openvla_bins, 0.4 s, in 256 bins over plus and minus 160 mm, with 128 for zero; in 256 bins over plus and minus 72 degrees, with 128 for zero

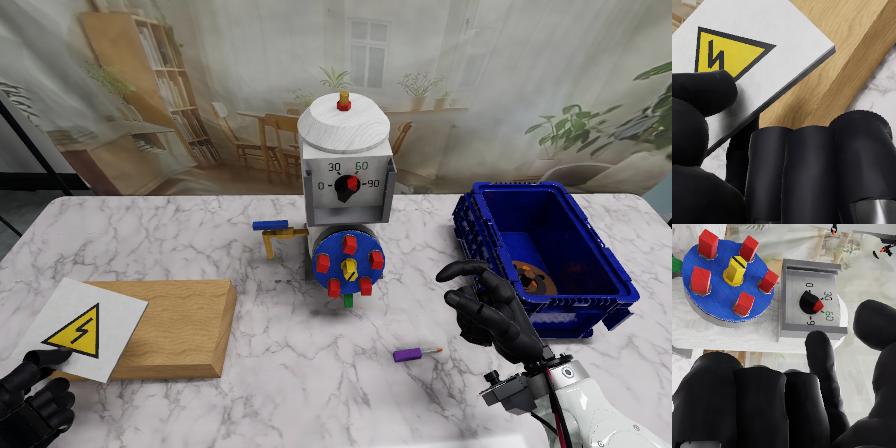R 149 83 448, -83 -51 -24, -1 43 -90, 25, tips -15 -140 196, -4 -167 190, -30 -138 95, -13 -136 83, 2 -128 80. L -360 168 446, 21 -78 58, -24 54 81, 5, tips -22 160 178, -15 160 173, -29 139 86, -18 136 76, 1 130 70. Camera 624, 0 -68 -73

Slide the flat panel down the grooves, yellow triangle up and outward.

108 119 125 140 142 128 80 128 128 128 128 128 128 128 128 128 128 128 128 128 128 128 203 97 122 152 131 156 0 128 128 128 128 128 128 128 128 128 128 128 128 128 128 128
